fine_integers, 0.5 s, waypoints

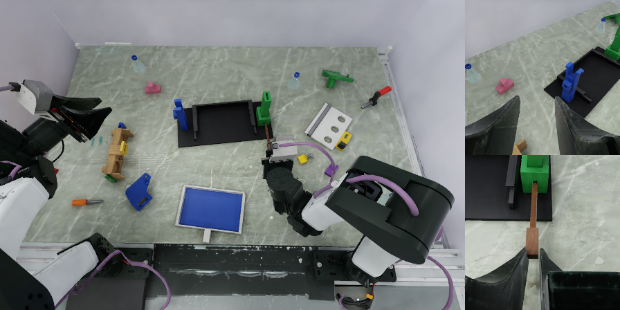R 301 -108 42, 97 10 -24, 11 -99 3, 12. L 331 306 230, 80 -61 -1, -61 -80 1, 36. Camera 1 -1 720, 39 1 -92, 1 -100 0
30140,-10825,4210,-24332,-1675,-19080,1156,33063,30598,22992,18559,-6157,18342,3642

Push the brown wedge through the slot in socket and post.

30742,-10785,3357,-24629,-2049,-18848,0,33059,30590,22983,18555,-6160,18335,3604
